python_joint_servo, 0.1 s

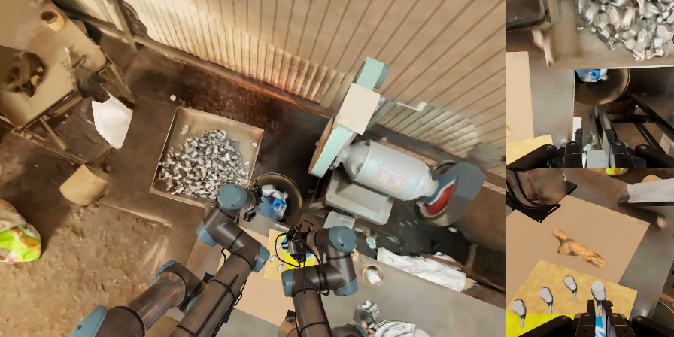R joints -58 -85 -136 -51 118 -272, 299 -4 90, -27 38 -88, 84 55 -2, 11. L joints 75 -100 134 -134 -103 71, 399 152 120, 11 -26 -96, 99 7 9, 26. Camera 301 143 1234, 20 7 -98, 38 -92 1
right.servo_j([-1.011, -1.478, -2.379, -0.892, 2.059, -4.741])
right.gripper.move(0.011)
left.servo_j([1.317, -1.744, 2.344, -2.343, -1.794, 1.241])
left.gripper.move(0.026)

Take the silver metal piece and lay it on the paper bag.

right.servo_j([-1.120, -1.729, -2.205, -1.182, 2.140, -5.345])
right.gripper.move(0.000)
left.servo_j([1.418, -1.437, 2.047, -2.237, -1.675, 1.576])
